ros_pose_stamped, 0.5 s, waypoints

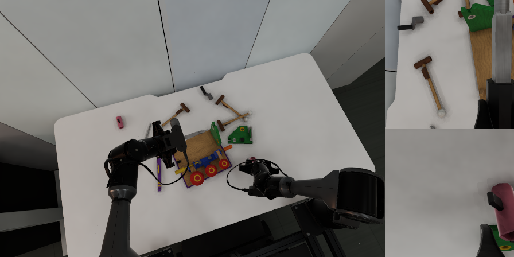R 233 -162 66, 44 -23 -87, 41 91 -3, 44. L 379 116 244, 21 -52 -83, -97 0 -24, 22. Camera 197 119 916, 29 -10 -95, -33 -94 0
right_pose: {position: {x: 0.2333, y: -0.1620, z: 0.0662}, orientation: {x: 0.201, y: 0.945, z: -0.067, w: 0.248}}
right_gripper: {position: 0.0439}
left_pose: {position: {x: 0.3787, y: 0.1164, z: 0.2437}, orientation: {x: 0.654, y: -0.698, z: 0.270, w: 0.106}}
left_gripper: {position: 0.0218}

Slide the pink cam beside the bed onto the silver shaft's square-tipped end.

right_pose: {position: {x: 0.2403, y: -0.1636, z: 0.0603}, orientation: {x: 0.207, y: 0.944, z: -0.063, w: 0.250}}
right_gripper: {position: 0.0443}
left_pose: {position: {x: 0.3787, y: 0.1164, z: 0.2436}, orientation: {x: 0.655, y: -0.698, z: 0.270, w: 0.107}}
left_gripper: {position: 0.0000}
